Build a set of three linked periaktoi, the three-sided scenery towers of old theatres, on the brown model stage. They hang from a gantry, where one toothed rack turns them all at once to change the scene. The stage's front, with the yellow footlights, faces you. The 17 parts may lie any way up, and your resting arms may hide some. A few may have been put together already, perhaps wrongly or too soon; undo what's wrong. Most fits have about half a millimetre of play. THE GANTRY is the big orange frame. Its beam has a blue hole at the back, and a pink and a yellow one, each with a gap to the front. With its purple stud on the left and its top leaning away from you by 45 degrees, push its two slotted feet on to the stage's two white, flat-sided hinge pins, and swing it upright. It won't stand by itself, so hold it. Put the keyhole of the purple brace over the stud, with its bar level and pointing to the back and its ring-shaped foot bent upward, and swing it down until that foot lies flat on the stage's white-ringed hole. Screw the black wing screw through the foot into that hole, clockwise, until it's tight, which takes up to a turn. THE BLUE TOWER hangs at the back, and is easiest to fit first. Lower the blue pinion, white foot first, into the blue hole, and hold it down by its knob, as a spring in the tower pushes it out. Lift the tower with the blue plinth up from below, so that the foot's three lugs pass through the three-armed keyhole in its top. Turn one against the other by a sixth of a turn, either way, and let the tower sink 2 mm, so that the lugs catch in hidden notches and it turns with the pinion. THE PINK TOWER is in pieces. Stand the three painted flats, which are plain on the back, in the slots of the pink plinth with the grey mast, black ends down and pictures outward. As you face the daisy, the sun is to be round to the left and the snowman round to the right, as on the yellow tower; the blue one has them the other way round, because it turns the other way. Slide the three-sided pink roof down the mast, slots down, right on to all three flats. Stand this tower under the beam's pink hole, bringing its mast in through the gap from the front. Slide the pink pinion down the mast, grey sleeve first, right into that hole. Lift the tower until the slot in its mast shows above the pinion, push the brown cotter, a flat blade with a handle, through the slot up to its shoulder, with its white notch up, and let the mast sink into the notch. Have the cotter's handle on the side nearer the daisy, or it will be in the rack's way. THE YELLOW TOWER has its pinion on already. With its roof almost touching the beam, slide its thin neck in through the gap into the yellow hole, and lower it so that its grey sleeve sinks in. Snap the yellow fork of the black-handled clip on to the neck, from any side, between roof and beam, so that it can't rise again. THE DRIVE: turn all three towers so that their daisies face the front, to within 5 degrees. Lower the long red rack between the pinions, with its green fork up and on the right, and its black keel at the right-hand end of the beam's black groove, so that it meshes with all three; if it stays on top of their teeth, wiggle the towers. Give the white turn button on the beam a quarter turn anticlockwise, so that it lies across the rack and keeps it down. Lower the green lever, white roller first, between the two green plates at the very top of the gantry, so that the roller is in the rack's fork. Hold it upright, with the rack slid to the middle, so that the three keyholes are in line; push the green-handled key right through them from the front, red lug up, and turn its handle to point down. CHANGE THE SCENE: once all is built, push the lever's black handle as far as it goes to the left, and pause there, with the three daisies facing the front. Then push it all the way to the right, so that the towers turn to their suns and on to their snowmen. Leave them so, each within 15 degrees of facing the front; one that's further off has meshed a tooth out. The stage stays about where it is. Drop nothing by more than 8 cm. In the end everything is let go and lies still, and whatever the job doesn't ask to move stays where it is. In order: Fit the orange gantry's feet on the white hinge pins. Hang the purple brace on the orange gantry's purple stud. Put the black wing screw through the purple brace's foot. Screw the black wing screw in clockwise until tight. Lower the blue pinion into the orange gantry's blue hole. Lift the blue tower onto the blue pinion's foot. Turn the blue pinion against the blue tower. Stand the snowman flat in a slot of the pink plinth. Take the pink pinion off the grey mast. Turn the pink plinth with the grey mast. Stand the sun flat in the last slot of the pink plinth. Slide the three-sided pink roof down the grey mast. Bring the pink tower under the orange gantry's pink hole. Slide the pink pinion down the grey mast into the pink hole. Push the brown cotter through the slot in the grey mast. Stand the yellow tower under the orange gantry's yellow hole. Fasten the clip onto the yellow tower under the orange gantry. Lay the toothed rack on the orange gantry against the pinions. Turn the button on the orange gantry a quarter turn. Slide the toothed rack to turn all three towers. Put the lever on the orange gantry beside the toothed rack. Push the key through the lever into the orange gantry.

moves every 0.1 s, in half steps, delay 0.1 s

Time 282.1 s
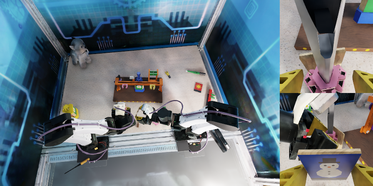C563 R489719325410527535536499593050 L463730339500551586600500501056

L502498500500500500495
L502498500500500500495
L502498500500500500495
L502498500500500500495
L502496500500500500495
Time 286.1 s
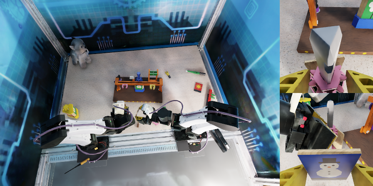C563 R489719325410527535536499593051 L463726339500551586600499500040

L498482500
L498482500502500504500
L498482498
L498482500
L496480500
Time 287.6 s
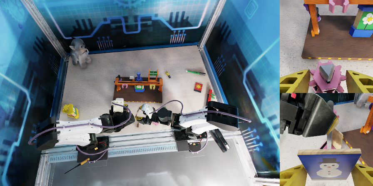C563 R489719325410527535536499593051 L463716339500551586600500500040

L502480500
L500486500
L500490500
L502492500
L502490502
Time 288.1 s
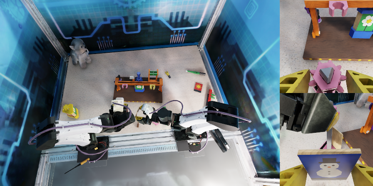C563 R489719325410527535536499593051 L463715339499550586600501501040

L502492502
L502492500
L500494500
L500496500
hold
hold
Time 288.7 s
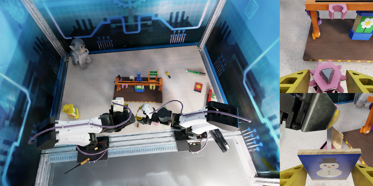C563 R489719325410527535536499593051 L463714339499550587600501501040

L498496500
L496492498498500504500
L496488498
L496484498
L496488498
L496488498
L498488498
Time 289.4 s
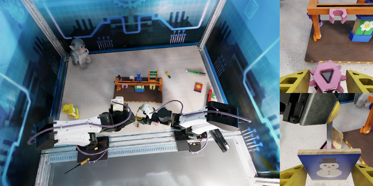C563 R489719325410527535536499593051 L463711339498550587600502501040

L498486498
L496486498
L496486498
L496488498
L498488498
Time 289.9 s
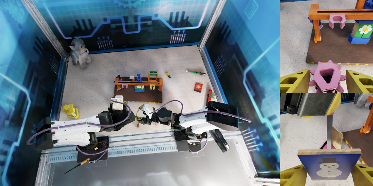C563 R489719325410527535536499593051 L463707339498550587600502501040

L498488498
L498488498
L498488498
L498488498
L498488498
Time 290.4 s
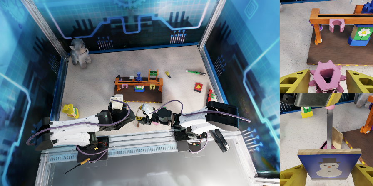C563 R489719325410527535536499593051 L463704339498550587600502501040

L498488498
L498486498
L498486498
L498486498500502500500
L498488498
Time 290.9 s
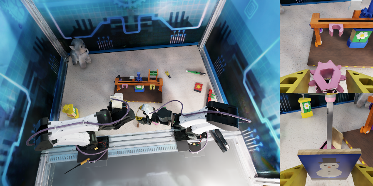C563 R489719325410527535536499593051 L463701339498550587600501501040

L500488498500502500500
L502486498
L502490498
L500496498
hold
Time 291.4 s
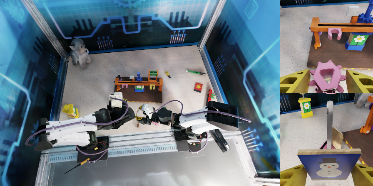C563 R489719325410527535536499593051 L463698339499549587600500501040

L498504498
hold
hold
L502484500498504502500
L504466504496506504500
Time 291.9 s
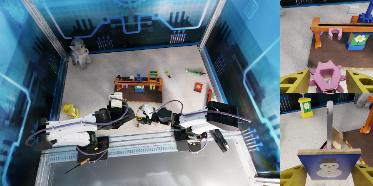C563 R489719325410527535536499593051 L463698339499549587600501501040

L480468520496500500500
L453484536494492497500
L447504534494492497500
L447526530494492497500
L451546528494494497500
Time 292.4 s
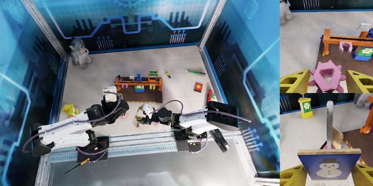C563 R489719325410527535536499593051 L456691344494548588600498507041

L447554530494492497500
L449552534499492492500
L453550536503494488500
L465544535503496488500
L470536544511498483500
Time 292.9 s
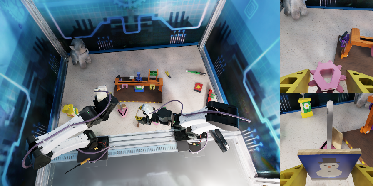C563 R489719325410527535536499593051 L440699349483549586598499520041

L471528554520498478500
L478522548520500480500
L483510559528502480500
L486500571536504481500
L482502567533504485500
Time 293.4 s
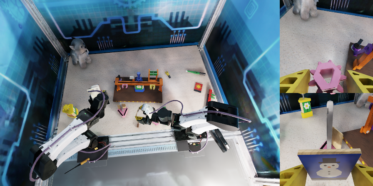C563 R489719325410527535536499593051 L429705356478543587595490529041

L484510567527506490500
L488520567523508494500
L480536569518504498500
L492524549516508497500
L495526532510508499500
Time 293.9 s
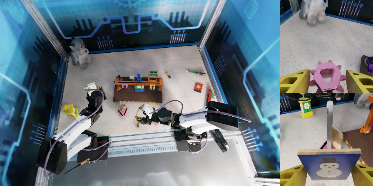C563 R489719325410527535536499593051 L420714366471538588593489535041

L495530516504506498500
L485558509492502503500
L486566501486502503500
L490562497488504501500
L494552497492506499500
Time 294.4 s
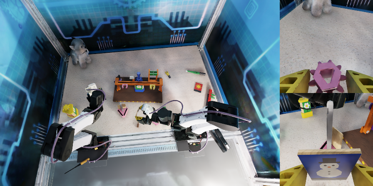C563 R489719325410527535536499593051 L417723368467543584592495539041

L496550496492506499500
L496544496494506497500
L498536498496506498500
L500532498498506496500
L502530498498506496500
